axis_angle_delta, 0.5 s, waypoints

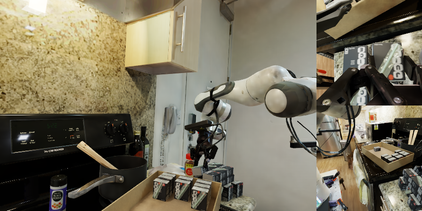R 545 -309 69, -4 66 -75, 90 -30 -31, 48. Camera 330 532 325, 46 -89 0, -89 -46 5

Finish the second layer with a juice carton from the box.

position: -0.1 0.0 0.1; rotation: -0.99 -0.11 0.01 0.2; gripper: 6.4
